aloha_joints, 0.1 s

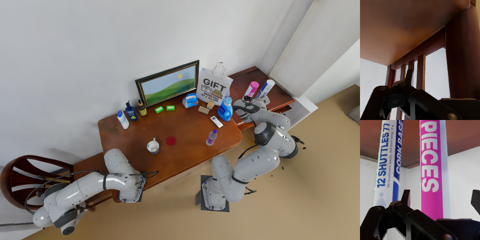R joints 111 -33 -130 -124 12 203 -38, 686 -604 253, 83 -19 -53, 23 97 0, 88. L joints 130 80 -11 -86 -87 142 146, -174 876 -261, 49 59 -64, -84 51 -18, 89. Camera -197 -36 1244, 52 2 -85, 7 -100 2
[2.269, 1.397, -0.194, -1.505, -1.514, 2.478, 2.554, 1.00, 1.936, -0.572, -2.262, -2.158, 0.212, 3.550, -0.669, 1.00]

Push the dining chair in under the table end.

[2.267, 1.337, -0.239, -1.629, -1.576, 2.517, 2.644, 1.00, 1.936, -0.572, -2.262, -2.158, 0.212, 3.550, -0.669, 1.00]
